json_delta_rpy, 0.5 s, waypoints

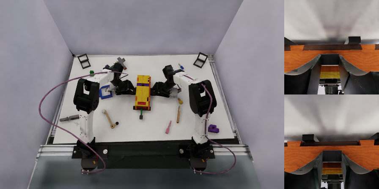R 375 -70 51, 3 46 -89, -100 7 1, 34. L 385 69 46, -3 -44 -90, 100 -6 0, 34. Camera -184 -1 961, 51 1 -86, 0 -100 -1

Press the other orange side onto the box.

{"right": {"position": {"x": 0.4, "y": 3.7, "z": 0.0}, "rotation": {"roll": 0.6, "pitch": -0.1, "yaw": -0.1}, "grip": 0.00}, "left": {"position": {"x": 0.0, "y": -0.1, "z": 0.0}, "rotation": {"roll": -0.1, "pitch": 0.0, "yaw": 0.0}, "grip": 0.00}}
